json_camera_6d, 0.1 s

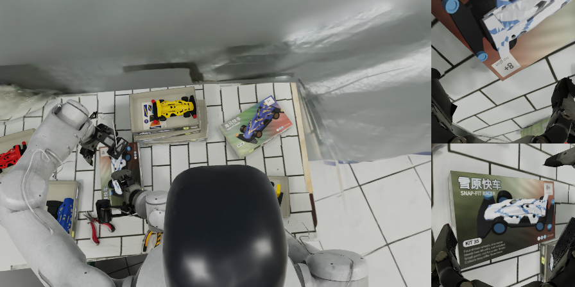R -317 150 1238, -67 -15 72, -7 -96 -27, 120. L -394 15 1312, 11 35 93, -49 83 -25, 120. Camera 1321, -1 -30 -95
{"right": {"position": [-0.317, 0.150, 1.238], "rotation": [-0.735, 0.228, -0.638, -0.068, -0.962, -0.265], "gripper": 0.120}, "left": {"position": [-0.394, 0.015, 1.312], "rotation": [0.864, 0.430, -0.263, -0.491, 0.834, -0.251], "gripper": 0.120}}

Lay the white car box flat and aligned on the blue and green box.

{"right": {"position": [-0.317, 0.158, 1.262], "rotation": [-0.739, 0.229, -0.633, -0.071, -0.962, -0.265], "gripper": 0.120}, "left": {"position": [-0.394, 0.026, 1.335], "rotation": [0.868, 0.421, -0.265, -0.484, 0.836, -0.259], "gripper": 0.120}}
